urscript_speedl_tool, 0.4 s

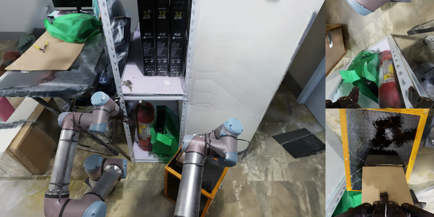R 190 895 589, -36 91 21, -52 -1 -86, 0. L -220 872 786, 26 90 36, -82 0 57, 87. Camera 1472, 0 70 72, 100 0 0

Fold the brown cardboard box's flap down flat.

speedl(in_tool([-0.035, 0.000, 0.123, 0.01, 0.22, 0.00]), a=5) # right
rq_move(254) # right
speedl(in_tool([0.000, 0.000, 0.000, 0.00, 0.00, 0.00]), a=5) # left
rq_move(0) # left
